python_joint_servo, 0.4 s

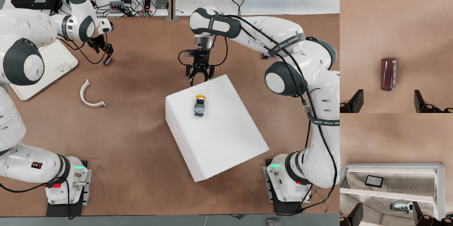R joints 31 49 0 -73 29 78 14, 399 -118 126, -78 8 -62, 9 -96 -25, 72. L joints -13 30 1 -106 1 136 10, 631 397 83, -1 1 -100, -39 -92 0, 73. Camera -95 27 1024, 36 0 -93, -1 -100 -1
right.servo_j([0.539, 0.847, 0.004, -1.276, 0.507, 1.367, 0.236])
right.gripper.move(0.072)
left.servo_j([-0.232, 0.528, 0.011, -1.841, 0.016, 2.369, 0.181])
left.gripper.move(0.073)

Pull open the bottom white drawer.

right.servo_j([0.551, 1.029, 0.025, -1.149, 0.527, 1.289, 0.287])
right.gripper.move(0.007)
left.servo_j([-0.223, 0.605, 0.009, -1.816, 0.005, 2.424, 0.206])
left.gripper.move(0.065)
